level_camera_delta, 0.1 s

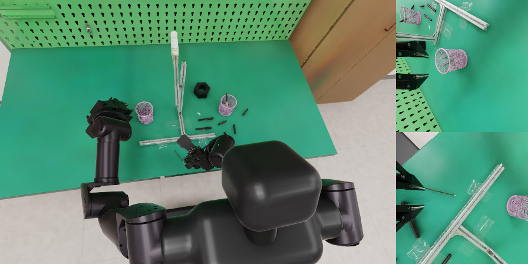R 78 1101 370, -29 90 34, 65 -8 76, 26. L -217 949 540, 30 79 54, -75 -16 64, 29. Camera 1154, 10 90 42, 99 -11 0

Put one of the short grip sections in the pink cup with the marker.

R546478540497471479501 L500500500500500500501
